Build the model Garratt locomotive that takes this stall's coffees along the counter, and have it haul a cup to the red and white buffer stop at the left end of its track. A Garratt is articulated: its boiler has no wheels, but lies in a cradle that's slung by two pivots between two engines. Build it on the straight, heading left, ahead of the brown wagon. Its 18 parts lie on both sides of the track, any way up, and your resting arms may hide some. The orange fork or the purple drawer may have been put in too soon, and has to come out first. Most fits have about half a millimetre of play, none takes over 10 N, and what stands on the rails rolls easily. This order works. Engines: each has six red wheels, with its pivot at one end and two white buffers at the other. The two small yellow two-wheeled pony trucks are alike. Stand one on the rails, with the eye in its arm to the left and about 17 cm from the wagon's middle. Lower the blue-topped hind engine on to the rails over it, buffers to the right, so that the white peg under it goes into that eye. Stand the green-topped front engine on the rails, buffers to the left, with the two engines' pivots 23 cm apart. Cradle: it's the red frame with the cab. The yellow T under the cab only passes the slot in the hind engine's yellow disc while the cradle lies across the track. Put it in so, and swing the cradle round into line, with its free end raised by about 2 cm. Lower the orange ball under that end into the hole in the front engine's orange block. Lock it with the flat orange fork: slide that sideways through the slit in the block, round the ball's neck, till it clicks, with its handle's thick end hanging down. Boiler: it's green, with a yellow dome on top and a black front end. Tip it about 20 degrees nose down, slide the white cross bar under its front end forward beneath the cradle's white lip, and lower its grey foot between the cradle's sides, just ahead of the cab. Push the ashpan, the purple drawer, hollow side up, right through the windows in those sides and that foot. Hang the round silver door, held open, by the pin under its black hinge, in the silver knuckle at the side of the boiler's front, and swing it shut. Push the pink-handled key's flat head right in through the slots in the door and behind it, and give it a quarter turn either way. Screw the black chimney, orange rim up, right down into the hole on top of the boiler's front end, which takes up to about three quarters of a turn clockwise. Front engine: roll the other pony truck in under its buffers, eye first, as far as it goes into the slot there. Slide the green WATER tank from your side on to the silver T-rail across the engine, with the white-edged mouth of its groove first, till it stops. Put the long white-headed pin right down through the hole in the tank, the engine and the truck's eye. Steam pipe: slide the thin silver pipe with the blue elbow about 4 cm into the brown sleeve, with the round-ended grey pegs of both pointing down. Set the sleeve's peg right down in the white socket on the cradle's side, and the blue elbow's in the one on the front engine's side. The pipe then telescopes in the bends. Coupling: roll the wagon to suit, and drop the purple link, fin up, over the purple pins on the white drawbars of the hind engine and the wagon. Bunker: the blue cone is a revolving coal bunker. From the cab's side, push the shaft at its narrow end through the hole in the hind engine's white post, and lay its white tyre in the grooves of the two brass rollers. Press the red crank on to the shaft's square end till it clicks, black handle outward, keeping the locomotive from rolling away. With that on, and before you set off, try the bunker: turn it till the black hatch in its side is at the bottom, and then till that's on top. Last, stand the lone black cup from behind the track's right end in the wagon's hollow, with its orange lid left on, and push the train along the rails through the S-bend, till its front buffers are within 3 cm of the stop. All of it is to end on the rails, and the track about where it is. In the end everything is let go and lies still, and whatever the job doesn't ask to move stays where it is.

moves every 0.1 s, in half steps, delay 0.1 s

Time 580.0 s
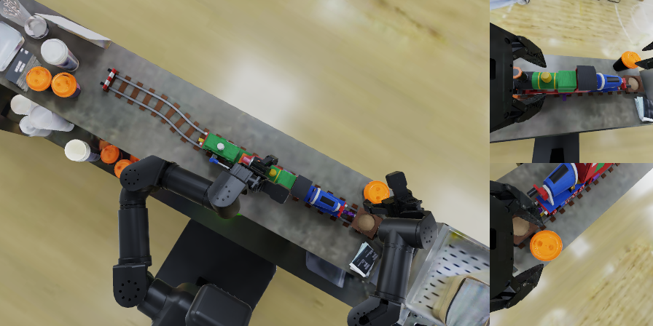C585 R617839253491596525594500533094e579755170 L523830272535593509454526415070e426778265

R497526506
R495516506
R497510506
R497510508
R497512506
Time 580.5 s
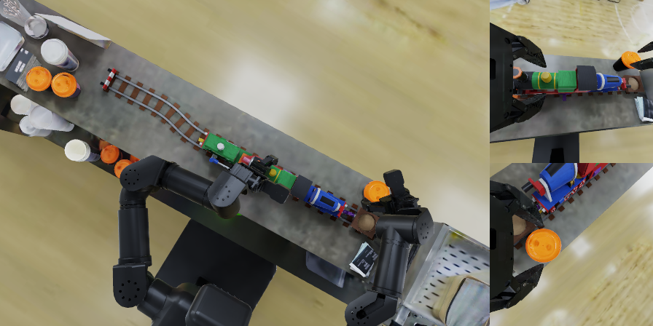C585 R616843254492597524595500532094e579757172 L523830272535593509454526415070e426778265

R497512506
R497512506
R497512508
R497508506500500502460
R498502504500500502460
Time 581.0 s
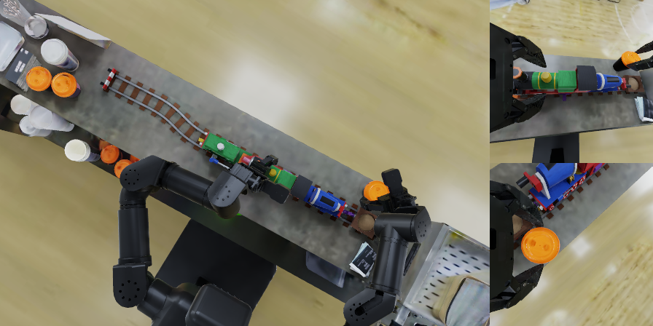C585 R616846255492597524595500532092e578759173 L523830272535593509454526415070e426778265

R500500502500500500460
R498500500500500500460
R500500500502500500460
R500500500502500500460
hold
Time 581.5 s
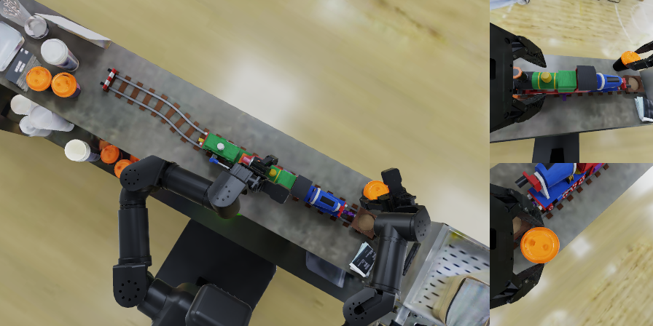C585 R616846255492597524595500532089e578759173 L523830272535593509454526415070e426778265

hold
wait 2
R498484496
R497466490
R496440483500502500490
R496426477
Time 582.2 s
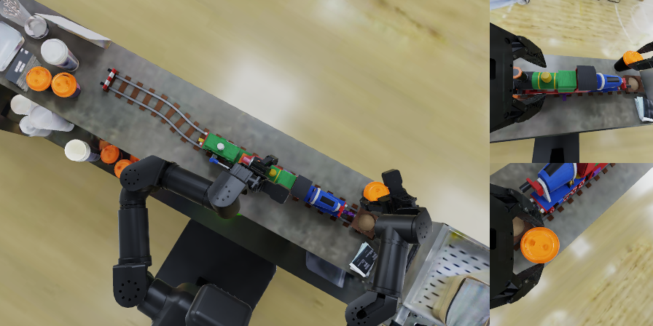C585 R615842253491597524595501532089e579756171 L523830272535593509454526415070e426778265

R495426473502502500490
R495432467502504500490
R491450449
R485464434500504500490
R482490424
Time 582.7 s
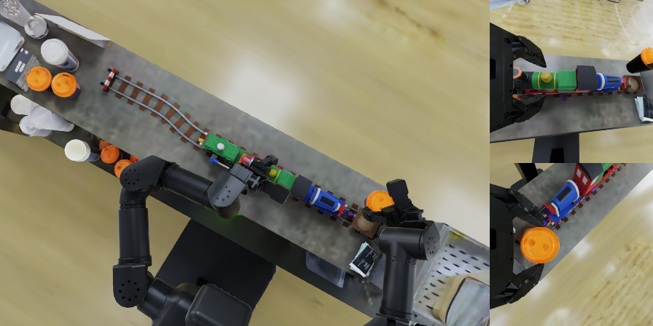C585 R612828242492597524596501529089e583746158 L523830272535593509454526415070e426778265

R482506424502504500490
R485518436
R489518451
R495510475
R499502490
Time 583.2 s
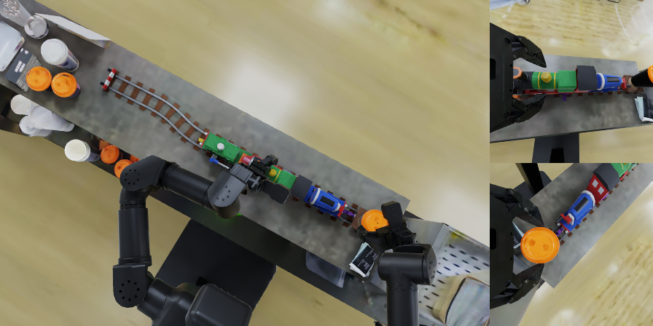C585 R608831229492597525596501528089e587745143 L523830272535593509454526415070e426778265

hold
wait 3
R502506498
R504514496500500498490
R502512496
R498512498
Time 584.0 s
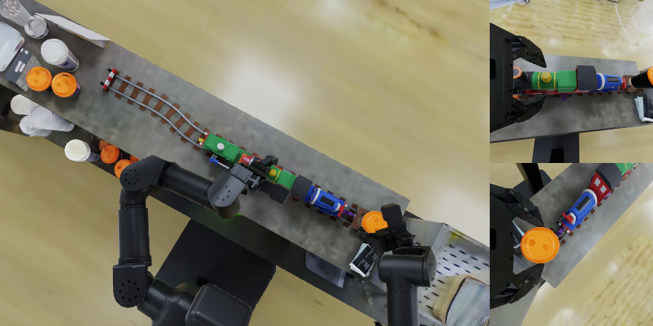C585 R609832228493597525596500527089e588746142 L523830272535593509454526415070e426778265

R498512500
R498514500
R500514500
R500514500
R500512500
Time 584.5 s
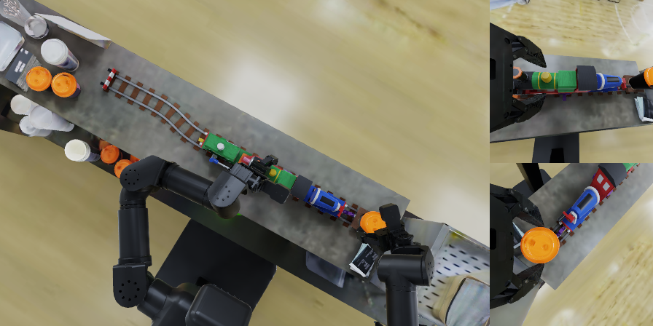C585 R609835228493597525596500527089e588747142 L523830272535593509454526415070e426778265

R498508500
hold
hold
hold
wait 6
R500500500500500500514
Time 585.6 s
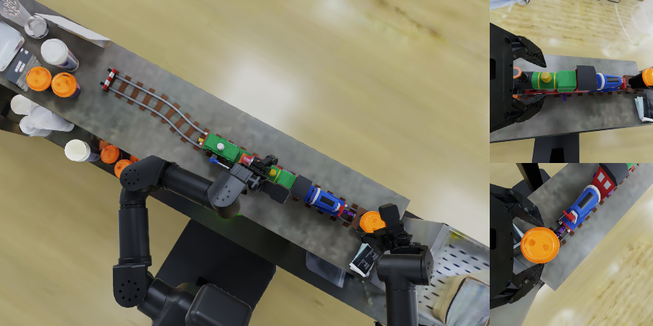C585 R609836228493597525596500527089e588747142 L523830272535593509454526415070e426778265

hold
R500500500500500500505
hold
R502496500
R502496500
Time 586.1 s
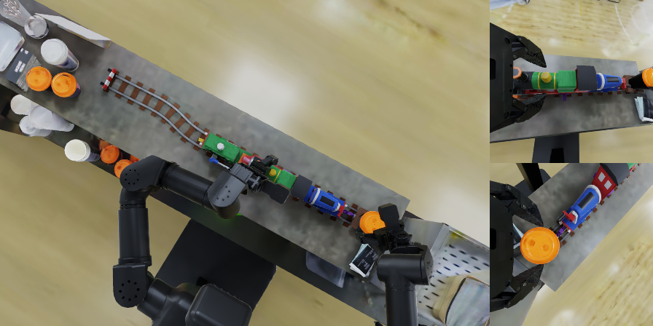C585 R609836228493597525596500528094e588747142 L523830272535593509454526415070e426778265

hold
R502482496
R503468492
R505458492
R505458490
R505458490
R505458490
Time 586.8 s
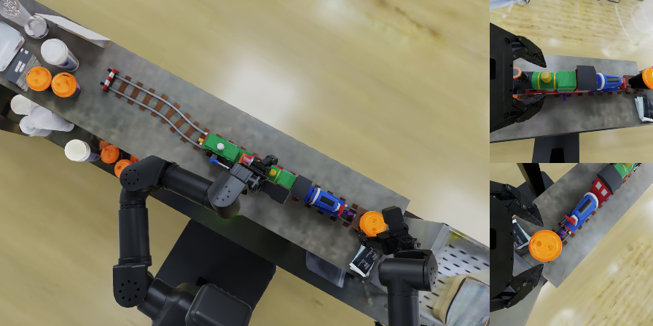C585 R609829226492597525596501528094e587745139 L523830272535593509454526415070e426778265

R505458492
R505460492
R505474494
R504490498
hold
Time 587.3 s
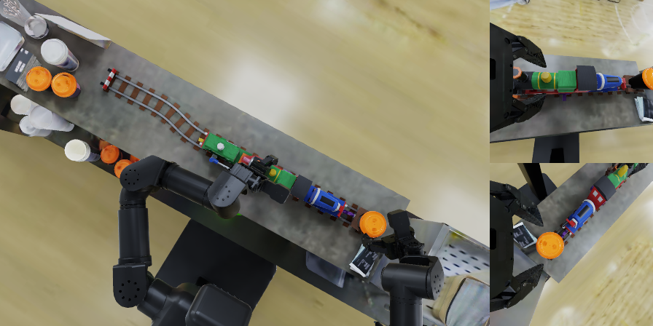C585 R610821225493597525596500528094e586742137 L523830272535593509454526415070e426778265

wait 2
L500488500
L500476500
L500468500500500502492
L500468502500500502492
L502468502502498502490
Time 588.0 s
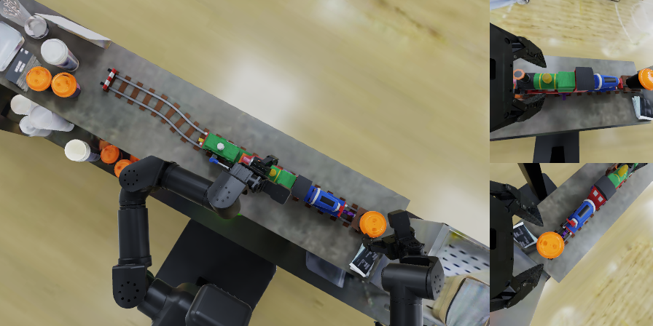C585 R610821224493597525596500527094e586742137 L522826271535593508453525415067e427775265

L502468502502498502493
L508458497500500502480
L514448498500498504482
L527458493499498506461
L537474490499496506469
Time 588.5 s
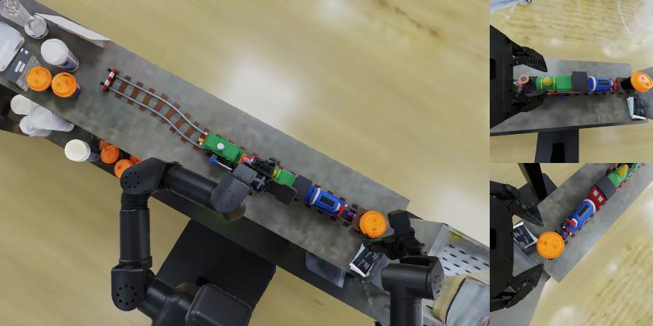C585 R610821224493597525596500527094e586742137 L525816270531595508453523415039e432767264

L535502490499496506468
L531516489500498504481
L515516496500498502490
L504508498e506492497
Le500488498
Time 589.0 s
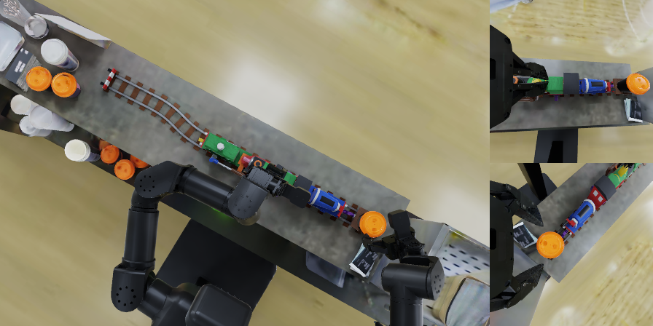C585 R610821224493597525596500527094e586742137 L531818268528596508454521414003e441764262

L501496506
L500498504
hold
hold
L498510504
L498522504
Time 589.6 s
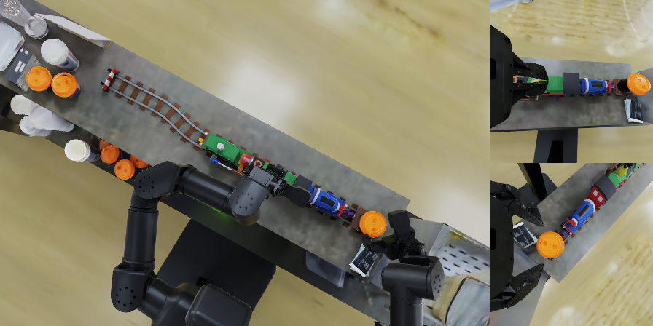C585 R610821224493597525596500527094e586742137 L531817268528595509454521414002e441764262

L498526500
L498528500
L498528502
L496526502
L490514503
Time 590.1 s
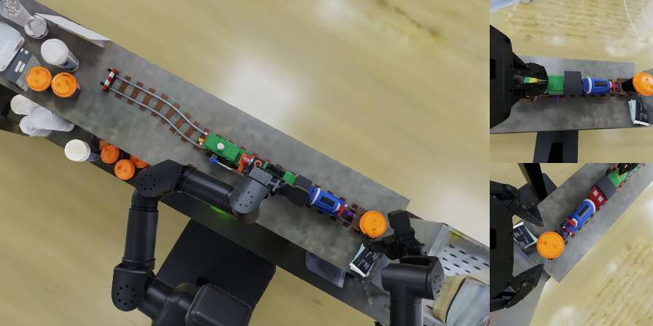C585 R610821224493597525596500527094e586742137 L531823269528596509454521414002e440767263

L483504508e479490504
L476502514e473486505
L474496517
L472498517
L481500512
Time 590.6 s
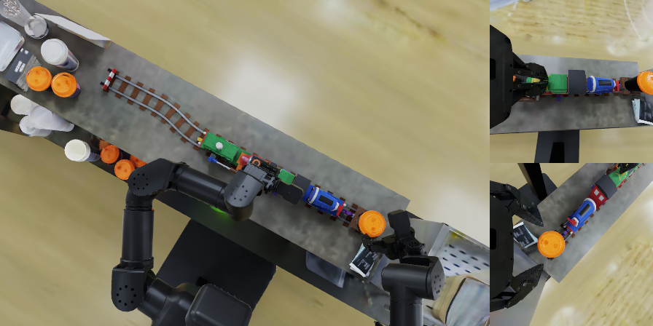C585 R610821224493597525596500527094e586742137 L526824271529595508454521414002e435766264

L481500510
L477500510
L472500515
L470502515
L474500513e472484501
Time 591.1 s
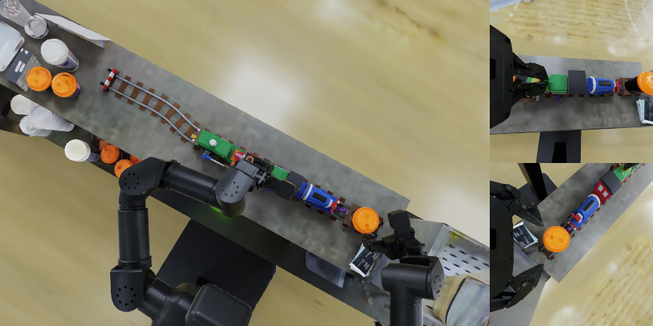C585 R610821224493597525596500527094e586742137 L521824274529595509454522414002e429766265

L474500513e472482499
L474496519
L470500519
L470500517
L474500513
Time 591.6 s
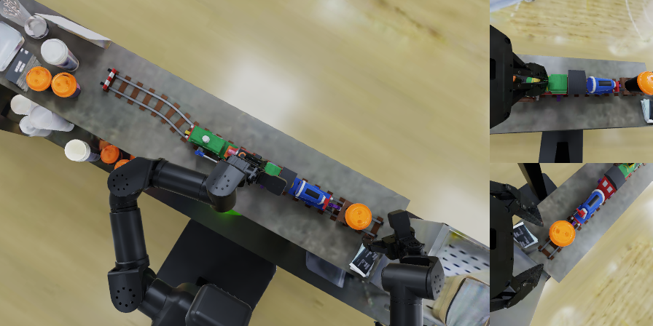C585 R610821224493597525596500527094e586742137 L515824277529595508454521414002e422764265

L474500513
L474500513
L470500515
L470500515
L474500513
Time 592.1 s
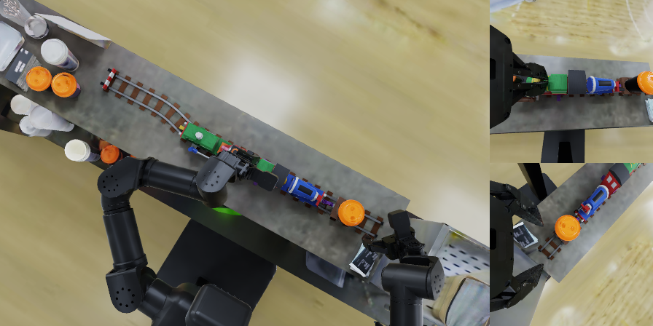C585 R610821224493597525596500527094e586742137 L509824280529595508454521414002e415764264

L474500513
L472500513
L470500517
L470500517
L474500513
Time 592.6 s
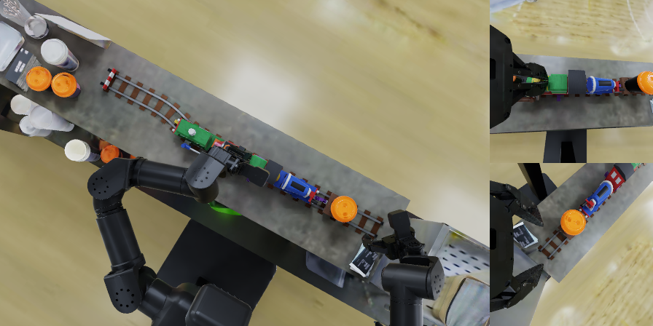C585 R610821224493597525596500527094e586742137 L502824284529595508454521414002e408763263

L474500513
L474500513
L470502515
L470502515
L474500513
